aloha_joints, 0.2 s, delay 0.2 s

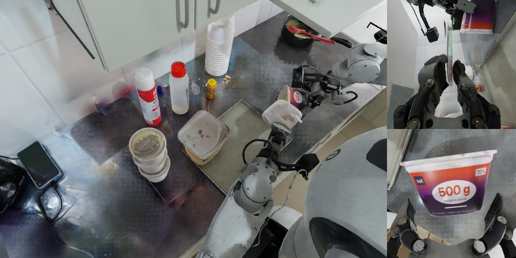R joints 22 16 -25 -133 -13 -1 60, 308 -340 65, 36 21 -91, 51 -86 0, 119. L joints 50 -53 -14 -123 143 -8 -5, 275 -129 147, 29 -95 -10, 0 11 -99, 8. Camera 169 358 820, 37 -37 -85, -69 -72 1
[0.872, -0.932, -0.252, -2.149, 2.501, -0.139, -0.095, 0.07, 0.382, 0.279, -0.445, -2.314, -0.225, -0.021, 1.045, 0.99]

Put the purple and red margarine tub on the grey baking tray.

[0.872, -0.932, -0.252, -2.149, 2.501, -0.139, -0.095, 0.02, 0.395, 0.062, -0.427, -2.227, -0.149, 0.059, 1.216, 1.00]
